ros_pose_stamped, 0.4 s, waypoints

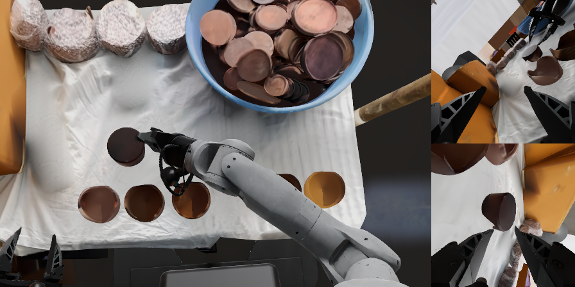R 388 150 56, 41 74 -53, 26 47 85, 47. L 178 375 122, 97 -9 -21, -21 -69 -69, 79. Camera 109 0 1067, 25 -2 -97, -6 -100 0
right_pose: {position: {x: 0.3885, y: 0.1501, z: 0.0557}, orientation: {x: 0.220, y: 0.847, z: 0.468, w: 0.123}}
right_gripper: {position: 0.0472}
left_pose: {position: {x: 0.1779, y: 0.3748, z: 0.1217}, orientation: {x: -0.704, y: 0.329, z: -0.593, w: 0.213}}
left_gripper: {position: 0.0790}

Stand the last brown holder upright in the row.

right_pose: {position: {x: 0.4021, y: 0.1753, z: 0.0380}, orientation: {x: 0.219, y: 0.847, z: 0.468, w: 0.122}}
right_gripper: {position: 0.0468}
left_gripper: {position: 0.0795}
